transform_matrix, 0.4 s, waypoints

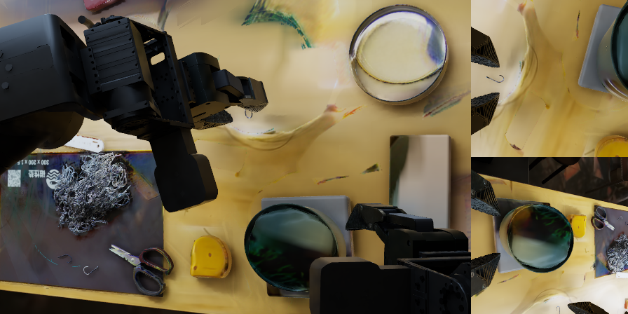R 209 -38 57, 0 64 -77, 100 0 0, 51. L 376 114 22, -4 -2 -100, -31 95 0, 35. Camera 297 -196 718, 3 42 -91, 1 -91 -42
right matrix: 0.003 1.000 0.003 0.209 0.766 -0.004 0.642 -0.038 0.642 0.001 -0.766 0.057; gripper: 0.051
left matrix: -0.951 -0.307 -0.042 0.376 -0.307 0.952 -0.017 0.114 0.045 -0.003 -0.999 0.022; gripper: 0.035

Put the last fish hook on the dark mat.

right matrix: 0.003 1.000 0.004 0.209 0.767 -0.005 0.641 -0.038 0.641 0.001 -0.767 0.057; gripper: 0.050
left matrix: -0.950 -0.310 -0.044 0.375 -0.310 0.951 -0.019 0.113 0.048 -0.004 -0.999 0.021; gripper: 0.033
